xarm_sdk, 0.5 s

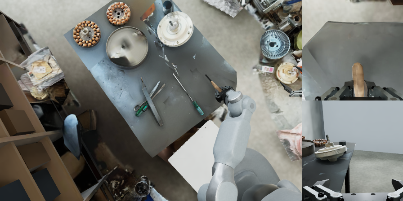R 540 -333 202, 93 24 -27, 25 -97 1, 101. L 640 -69 62, 33 -14 -93, -6 98 -17, 18. Camera 684 300 1266, 7 -4 -100, -51 -86 0
right.set_servo_cartesian([540.0, -332.8, 201.9, 178.8, -74.3, 15.9])
right.set_gripper_position(850)
left.set_servo_cartesian([639.6, -69.4, 61.6, -169.5, 18.6, -173.0])
left.set_gripper_position(152)

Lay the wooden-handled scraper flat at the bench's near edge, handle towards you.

left.set_servo_cartesian([623.1, -121.7, 23.1, -165.1, 17.2, -172.9])
left.set_gripper_position(0)
